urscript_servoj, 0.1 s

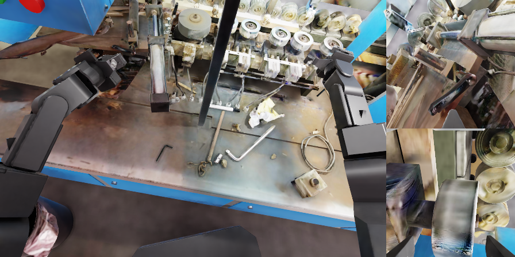R joints -62 37 32 -33 43 13 13, 710 -578 248, 86 -46 -21, 19 -9 98, 55. L joints 70 -35 -59 67 19 -23 -12, 690 182 320, 83 -50 -26, -50 -45 -74, 0. Camera 230 88 766, 42 -16 -89, -18 -98 9
servoj([-1.0879, 0.6487, 0.5553, -0.5781, 0.7473, 0.2308, 0.2262]) # right
rq_move(114) # right
servoj([1.2167, -0.6131, -1.0239, 1.1780, 0.3329, -0.4073, -0.2164]) # left
rq_move(255) # left

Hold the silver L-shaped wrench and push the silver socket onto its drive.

servoj([-1.0825, 0.6522, 0.5523, -0.5872, 0.7390, 0.2328, 0.2267]) # right
rq_move(110) # right
servoj([1.2139, -0.6194, -1.0226, 1.1870, 0.3354, -0.4090, -0.2144]) # left
